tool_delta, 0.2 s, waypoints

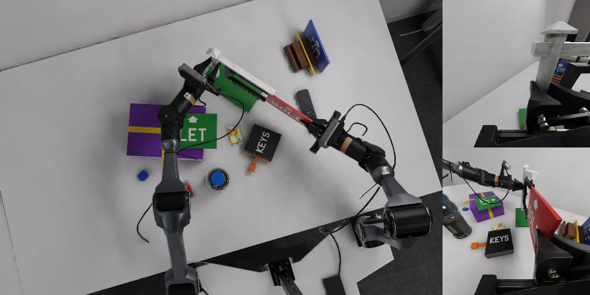R 241 1320 216, -79 32 53, 55 -2 83, 6. L -28 1311 393, 58 16 80, 81 0 -58, 21. Camera 1470, -1 99 10, 100 1 0

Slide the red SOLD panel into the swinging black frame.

R500501507500500501494 L499501500498500500487
